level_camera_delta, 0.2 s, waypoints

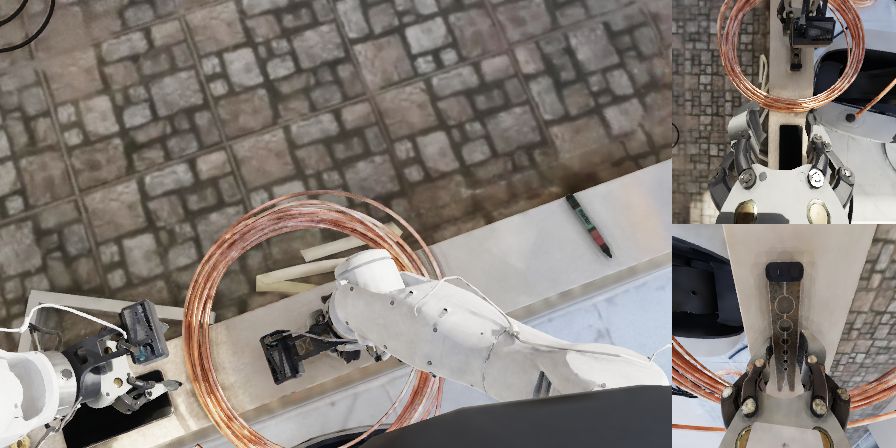R -9 1191 133, -24 97 -10, -37 0 93, 35. L -222 1035 87, 62 74 25, 37 0 -93, 60. Camera 1203, 0 97 25, 100 0 0

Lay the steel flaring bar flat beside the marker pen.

R501495500501500499483 L500500500500500500501
